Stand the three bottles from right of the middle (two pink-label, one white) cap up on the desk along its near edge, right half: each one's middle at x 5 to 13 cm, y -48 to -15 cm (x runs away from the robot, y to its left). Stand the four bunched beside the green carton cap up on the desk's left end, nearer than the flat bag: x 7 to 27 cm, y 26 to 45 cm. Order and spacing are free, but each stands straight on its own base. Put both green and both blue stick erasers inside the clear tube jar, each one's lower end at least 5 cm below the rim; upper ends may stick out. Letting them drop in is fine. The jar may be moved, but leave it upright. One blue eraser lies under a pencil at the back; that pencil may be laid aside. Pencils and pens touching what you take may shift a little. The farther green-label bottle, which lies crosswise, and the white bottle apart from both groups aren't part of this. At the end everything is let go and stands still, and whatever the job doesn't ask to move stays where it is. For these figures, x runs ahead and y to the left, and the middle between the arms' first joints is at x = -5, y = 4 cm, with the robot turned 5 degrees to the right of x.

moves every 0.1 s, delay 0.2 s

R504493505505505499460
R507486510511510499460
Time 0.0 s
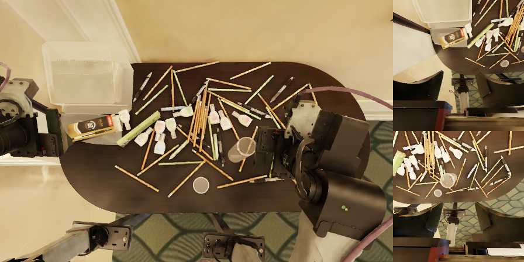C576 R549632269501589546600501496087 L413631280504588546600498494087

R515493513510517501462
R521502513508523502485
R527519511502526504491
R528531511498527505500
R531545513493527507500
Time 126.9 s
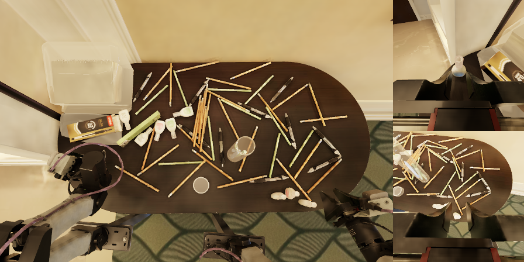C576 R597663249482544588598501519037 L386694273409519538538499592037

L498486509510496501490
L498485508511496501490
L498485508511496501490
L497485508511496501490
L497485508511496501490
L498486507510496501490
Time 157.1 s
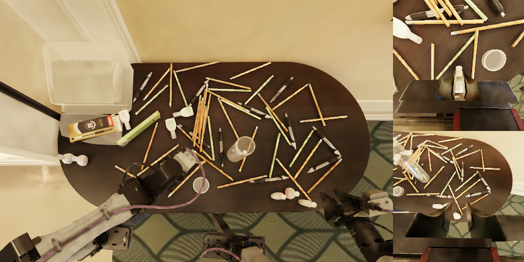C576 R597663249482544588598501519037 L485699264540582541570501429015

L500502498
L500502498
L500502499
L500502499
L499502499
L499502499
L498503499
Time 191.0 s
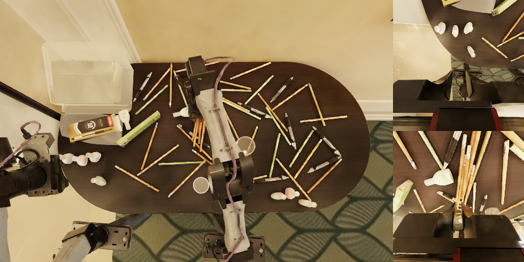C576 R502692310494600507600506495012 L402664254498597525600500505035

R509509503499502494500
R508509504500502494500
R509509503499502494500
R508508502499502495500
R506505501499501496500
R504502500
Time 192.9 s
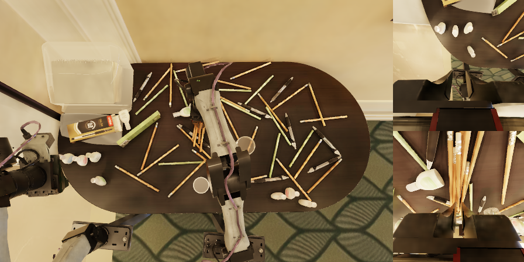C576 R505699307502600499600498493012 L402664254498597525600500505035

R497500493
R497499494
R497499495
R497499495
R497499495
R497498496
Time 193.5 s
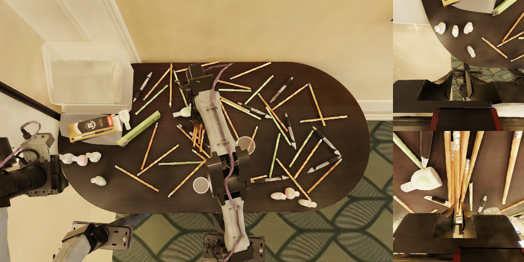C576 R506700305502600498600498493012 L402664254498597525600500505035

R497496498
R497496500
R498496502
R498496503
R499496503
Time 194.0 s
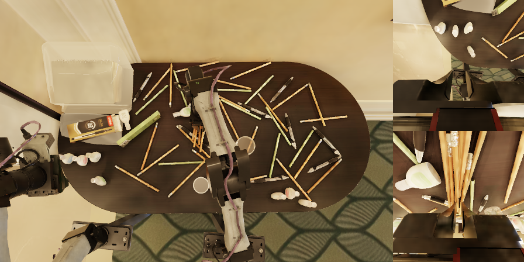C576 R505700303503600496600497494012 L402664254498597525600500505035

R498496503
R499496503
R499497503
R499497503
R499498502
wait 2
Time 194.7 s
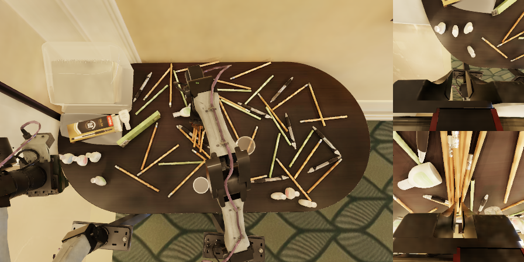C576 R505700304502600497600497494012 L402664254498597525600500505035

hold
hold
R499499501
R499499501
R498499501
R498499501
R497499501
R498499501
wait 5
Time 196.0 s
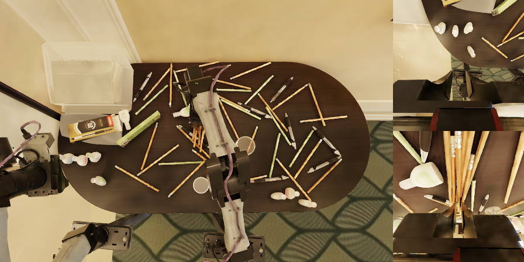C576 R505699304502600497600498495012 L402664254498597525600500505035

hold
R500502498
R500503498
R500502498
R501503498
R501503497
R501503497
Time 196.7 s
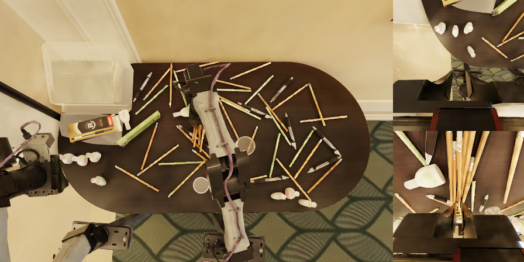C576 R504698305502600499600498494012 L402664254498597525600500505035

R501503497
R501503497
R501503497
R501503498
R501503498
R500503498
R500503499
R500503499
R500503499
R500503499
R500503499
R500503499
R500505499
R500507499499499499500
R500508498
R500509498498499499500
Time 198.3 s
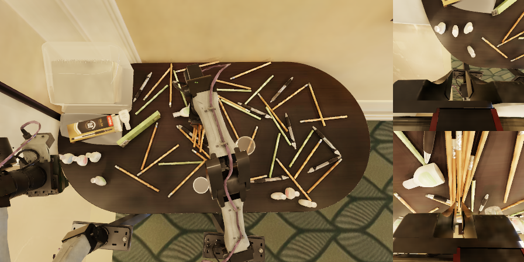C576 R504699305502600498600498494012 L402664254498597525600500505035

R500508499
R501509500
R501506501
R500504501500500500500
R500503501
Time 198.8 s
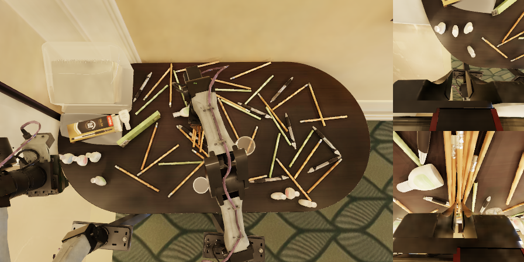C576 R504701304503600495600497495012 L402664254498597525600500505035

R500503501
R500502501
R500502502
R500502502
R500502501
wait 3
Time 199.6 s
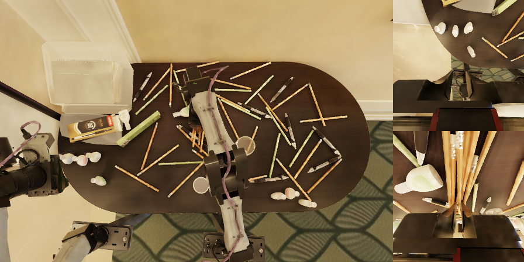C576 R504702304503600495600497495012 L402664254498597525600500505035

hold
hold
R500500502
R500499502
R500499502
R500499502
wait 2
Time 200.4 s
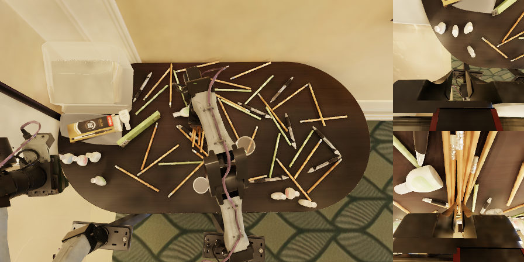C576 R504702304503600495600497495012 L402664254498597525600500505035

hold
R500498501500500500489
R500498501500500500489
R500498501500500500495
R500498501500500500495
R500498501500500501495
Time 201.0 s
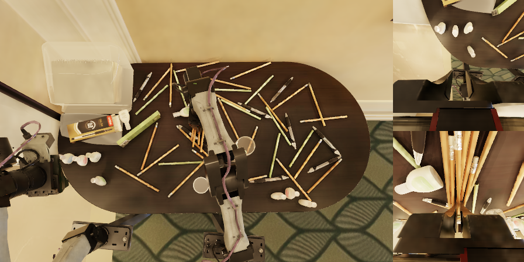C576 R504702304503600495600497495006 L402664254498597525600500505035

R500498501
hold
hold
hold
R502501498
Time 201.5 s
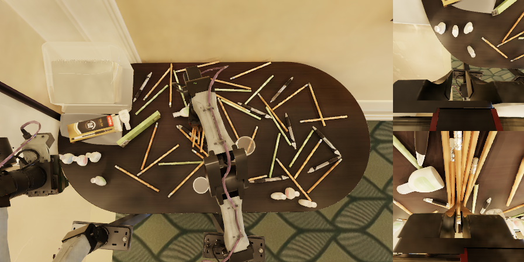C576 R504702304503600496600497495006 L402664254498597525600500505035

R501501498
R501497494498499501495
R500493491496499502495
R501489491497500501495
R502485492498501500495
R499485495499503500495
R496483497500505500495
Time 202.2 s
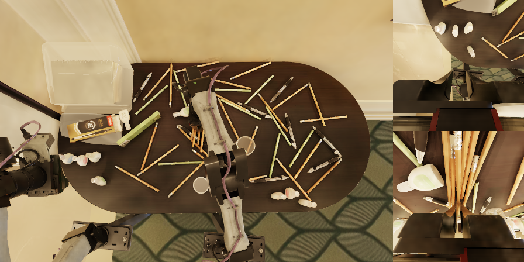C576 R504701303503600494600497495006 L402664254498597525600500505035

R490485500501508500495
R487489500500510500495
R484494501499510500495
R481500500498510500495
R481506500499507500495
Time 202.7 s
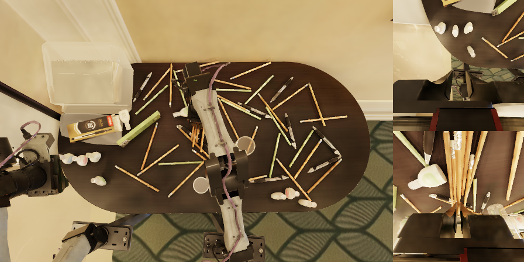C576 R503697306502600497599498488006 L402664254498597525600500505035

R483507500500505501495
R488505500500502501495
R493505500500501501495
R494505501
R494504500
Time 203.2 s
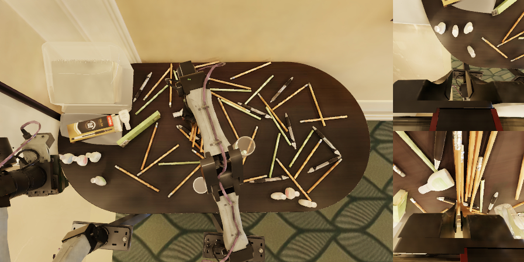C576 R498698307502600497598498482006 L402664254498597525600500505035

R494503500
R494502500
R494502500
R494503500
R494503500
R495502501
R496502501
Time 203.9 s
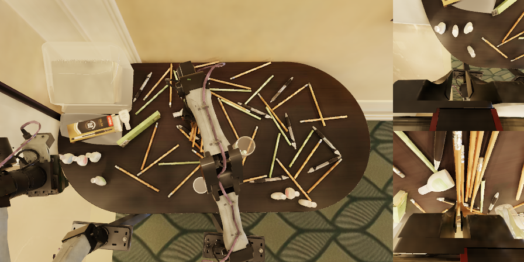C576 R498699307502600497598498482006 L402664254498597525600500505035

R498502501
R500502501
hold
hold
hold
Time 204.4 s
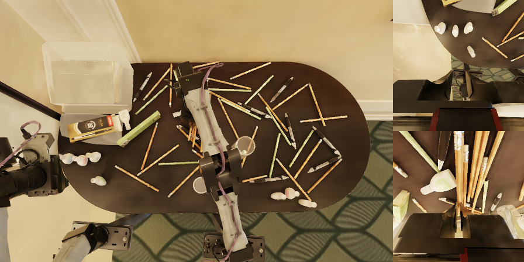C576 R497699307501600498598499482006 L402664254498597525600500505035

R501501499
hold
R501502499499500499514
R501503499498500499510
R501502499499500499508
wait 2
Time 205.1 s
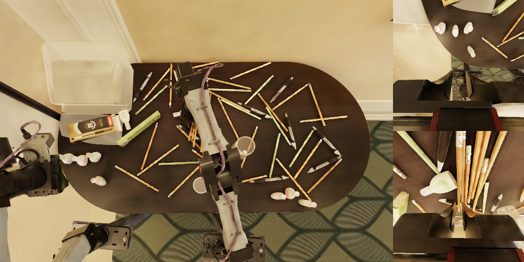C576 R497700307501600497598498482017 L402664254498597525600500505035

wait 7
R500494500501499500500
R500489501502499501500
R500478501505498501500
R500467501507497502500
R503450496510495503500
R505434490513493504500
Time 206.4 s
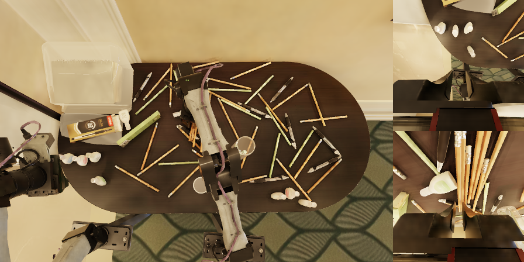C576 R497700307501600497598498482016 L402664254498597525600500505035

R512421475514490504500
R516418465515488503500
R521427454514488503500
R523437448514488502500
R528446446515490502500
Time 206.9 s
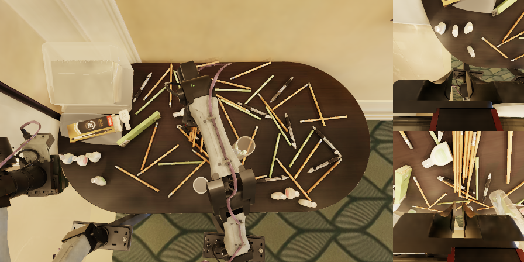C576 R500680297499600505599502488016 L402664254498597525600500505035

R532450448517491502500
R541451453521495502500
R548452458524499502500
R558453465528506501500
R563455469530510499500
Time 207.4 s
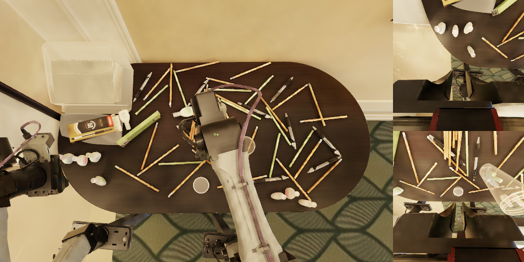C576 R511660272496599517600505496016 L402664254498597525600500505035

R567457474531515496500
R570459478530519493500
R573461483527522489500
R575462486524525486500
R577463487519526484500
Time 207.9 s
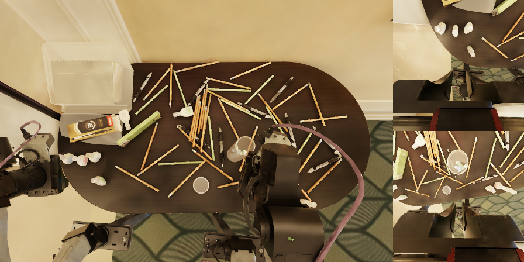C576 R536643256504588546596509475016 L402664254498597525600500505035

R580462488516527483500
R578463489513524483500
R575466489509522483500
R564480491504517487500
R557491492500514491500
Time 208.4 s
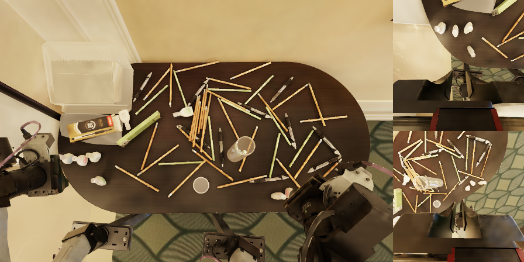C576 R565635247533581549579504439016 L402664254498597525600500505035

R542502494499510495500
R532506497498507497500
R521505500500503496500
R516505501500501496500
R513501501501501495500
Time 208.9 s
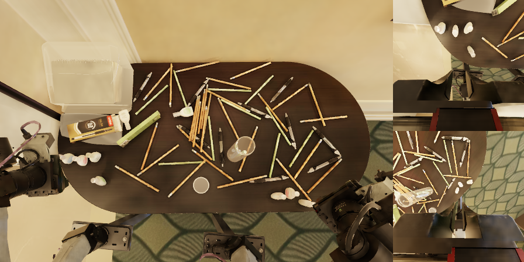C576 R580638243538585535566501425016 L402664254498597525600500505035

R512498501502500494500
R511497501503500493500
R511496500503500493500
R511495501503500493500
R511494501503500492500
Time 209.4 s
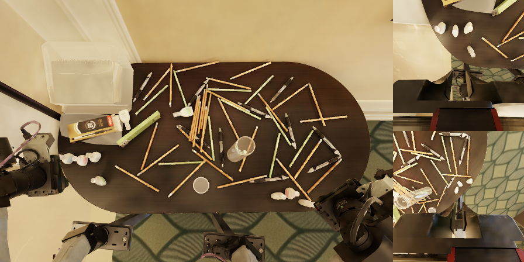C576 R580640243537587533566501424016 L402664254498597525600500505035

R510494501503500493500
R508493501503500493500
R506492500503500494500
R503494500502500496500
R501498499
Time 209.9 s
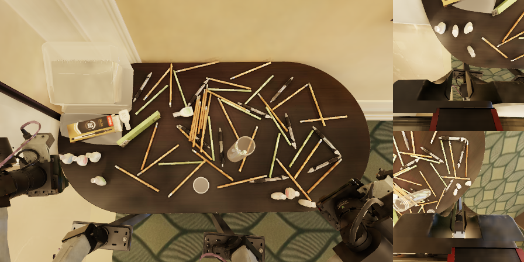C576 R583640243540585535566500425016 L402664254498597525600500505035

hold
R500502500
hold
hold
hold
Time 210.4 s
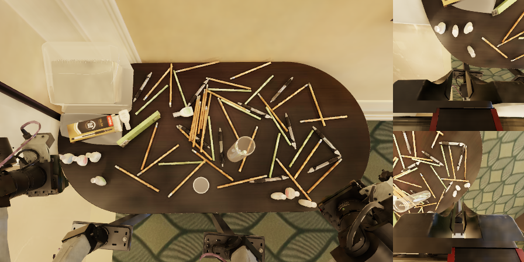C576 R583639243543583536566499425016 L402664254498597525600500505035

hold
hold
hold
hold
hold
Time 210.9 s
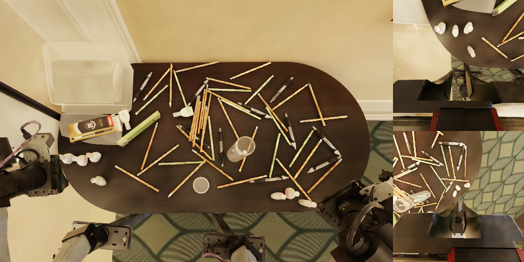C576 R583639243543583536566499425016 L402664254498597525600500505035

hold
hold
hold
hold
hold
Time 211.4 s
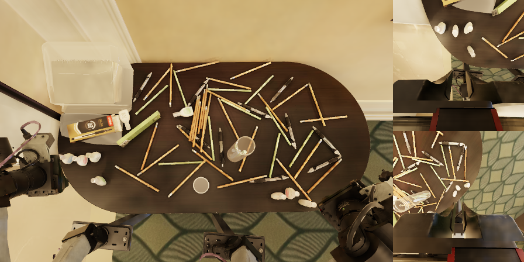C576 R583639243543583536566499425016 L402664254498597525600500505035

done
